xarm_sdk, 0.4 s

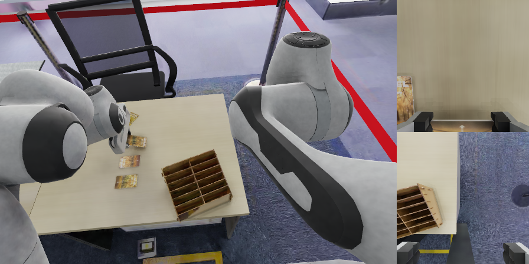R 336 -253 309, 1 -2 -100, 0 -100 2, 78. L 573 228 40, -1 -10 -100, 100 -1 -1, 53. Camera 34 -61 777, 59 -2 -81, -9 -100 -4
right.set_servo_cartesian([336.5, -253.3, 309.0, 179.1, -0.7, 0.3])
right.set_gripper_position(850)
left.set_servo_cartesian([572.6, 228.3, 40.1, -179.4, 5.6, 89.3])
left.set_gripper_position(581)

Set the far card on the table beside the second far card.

left.set_servo_cartesian([574.0, 234.9, 17.7, -180.2, 0.8, 89.8])
left.set_gripper_position(547)
